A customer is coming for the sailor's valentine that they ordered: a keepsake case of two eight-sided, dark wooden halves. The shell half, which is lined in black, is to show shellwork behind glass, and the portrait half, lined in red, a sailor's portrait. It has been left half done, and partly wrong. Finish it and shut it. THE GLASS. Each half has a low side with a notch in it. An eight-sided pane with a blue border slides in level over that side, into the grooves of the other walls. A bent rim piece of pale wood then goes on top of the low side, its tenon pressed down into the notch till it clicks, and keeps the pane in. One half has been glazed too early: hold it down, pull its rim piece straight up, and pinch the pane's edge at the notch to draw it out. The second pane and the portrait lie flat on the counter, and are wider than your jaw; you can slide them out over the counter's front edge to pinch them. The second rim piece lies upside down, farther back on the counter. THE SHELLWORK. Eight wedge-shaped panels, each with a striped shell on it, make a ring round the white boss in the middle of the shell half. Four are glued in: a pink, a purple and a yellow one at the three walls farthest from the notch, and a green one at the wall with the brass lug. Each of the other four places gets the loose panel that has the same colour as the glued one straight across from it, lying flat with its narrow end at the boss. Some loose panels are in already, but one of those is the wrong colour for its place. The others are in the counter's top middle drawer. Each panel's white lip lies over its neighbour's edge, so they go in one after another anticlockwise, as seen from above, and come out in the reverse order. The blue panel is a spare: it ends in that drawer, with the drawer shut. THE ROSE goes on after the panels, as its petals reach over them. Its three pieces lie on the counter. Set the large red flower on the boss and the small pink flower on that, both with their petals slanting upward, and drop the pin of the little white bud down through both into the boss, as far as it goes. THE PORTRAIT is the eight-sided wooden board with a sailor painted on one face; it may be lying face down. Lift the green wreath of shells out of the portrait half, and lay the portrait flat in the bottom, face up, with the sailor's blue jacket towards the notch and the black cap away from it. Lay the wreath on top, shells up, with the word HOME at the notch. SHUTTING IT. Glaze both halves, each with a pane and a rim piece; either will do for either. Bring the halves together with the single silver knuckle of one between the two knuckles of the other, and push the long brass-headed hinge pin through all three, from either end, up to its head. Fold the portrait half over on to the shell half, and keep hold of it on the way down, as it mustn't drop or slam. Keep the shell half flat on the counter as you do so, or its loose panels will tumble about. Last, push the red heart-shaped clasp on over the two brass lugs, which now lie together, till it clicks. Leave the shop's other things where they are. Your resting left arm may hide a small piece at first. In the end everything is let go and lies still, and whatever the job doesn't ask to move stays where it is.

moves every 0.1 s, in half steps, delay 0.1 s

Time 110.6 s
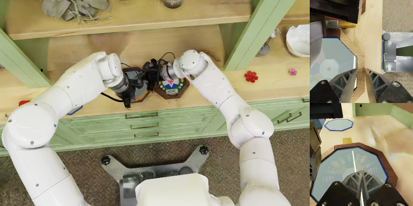C570 R476748372421560509511499599000e574686298 L477747349525597504513500401014e425638285

R511526495 L502472502
R513528495 L502468502
R513528495 L502464500
R513528495496502496500 L502476500
R513528495496502496500 L502490500
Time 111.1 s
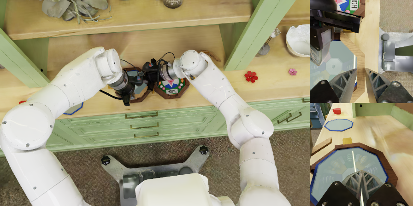C570 R476748372420560509511499599000e574686298 L477741349525597504513500401014e424635284

R513526495497502494500
R513526495497502494500
R513526495497502494500
R513526495497502494500
R513526495497502494500
R513526495497502494500
R513500495497502494500 L481484488
R513472495497502494500 L460468478
R509458491509502495500 L432464480
R499446492519502496500 L419466485
